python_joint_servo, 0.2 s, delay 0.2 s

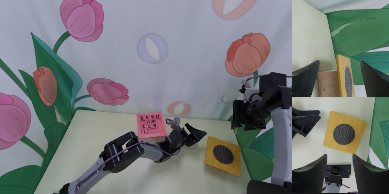R joints -12 86 110 -88 -5 -9, 272 -360 305, 44 0 -90, -4 -100 -1, 49. L joints -59 143 89 53 -11 -72, 344 -267 104, 66 -75 -2, -22 -22 95, 78. Camera -103 -6 815, 70 5 -71, 8 -100 1
right.servo_j([-0.215, 1.509, 1.919, -1.537, -0.087, -0.157])
right.gripper.move(0.049)
left.servo_j([-1.026, 2.494, 1.559, 0.918, -0.185, -1.256])
left.gripper.move(0.078)

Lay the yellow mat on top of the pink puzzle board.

right.gripper.move(0.050)
left.servo_j([-1.035, 2.522, 1.598, 0.919, -0.197, -1.255])
